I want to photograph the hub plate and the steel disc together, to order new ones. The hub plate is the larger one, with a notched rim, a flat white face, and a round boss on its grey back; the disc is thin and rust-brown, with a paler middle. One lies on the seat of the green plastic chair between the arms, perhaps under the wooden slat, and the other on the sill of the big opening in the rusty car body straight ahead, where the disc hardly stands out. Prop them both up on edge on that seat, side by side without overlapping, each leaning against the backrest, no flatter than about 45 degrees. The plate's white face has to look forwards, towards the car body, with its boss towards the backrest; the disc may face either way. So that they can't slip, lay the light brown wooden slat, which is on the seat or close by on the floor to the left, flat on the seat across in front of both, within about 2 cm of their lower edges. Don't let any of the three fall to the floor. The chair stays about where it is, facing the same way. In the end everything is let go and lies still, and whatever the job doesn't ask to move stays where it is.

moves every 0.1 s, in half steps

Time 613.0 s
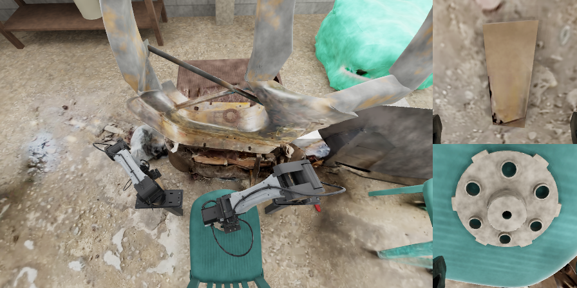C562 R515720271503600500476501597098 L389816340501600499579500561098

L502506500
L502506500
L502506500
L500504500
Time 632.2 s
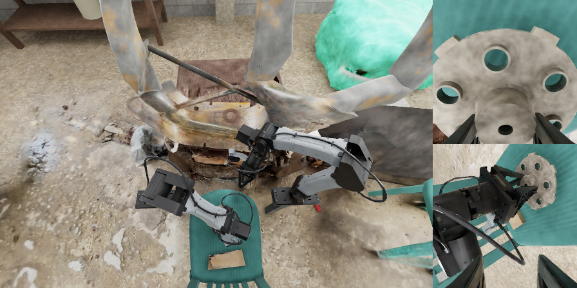C562 R526675295460566437538575554041 L506725268501598519409509459042

R496508494 L516414501561538463490
R491514487 L516410503565540461490
R479540464 L520410504563538461490
R469562438 L521410506559534461490
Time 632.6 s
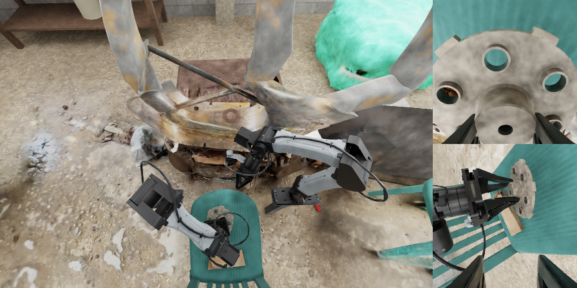C562 R522679293457566438534575557041 L504717266518588545404526487042

R466576422493502491500 L527420508545526462490
R470580422493506485500 L531428506533520465490
R474578430492508481500 L531438506522510470490
R479578439492510479500 L525448508514506477490
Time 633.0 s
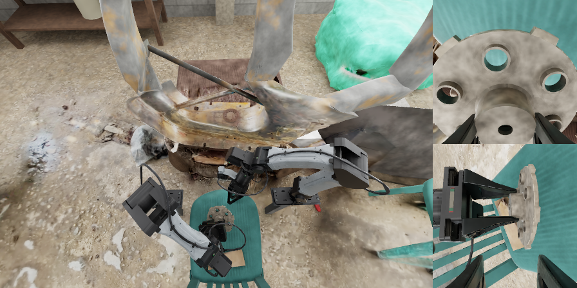C562 R514689281457565438530576558041 L504713267529578555406534502042

R486572451492510479500 L524456504508502479490
R491562459494510480500 L524458502505502482490
R493556464497508482500 L522460500503502482490
R491554465497506484500 L522460500503504484490
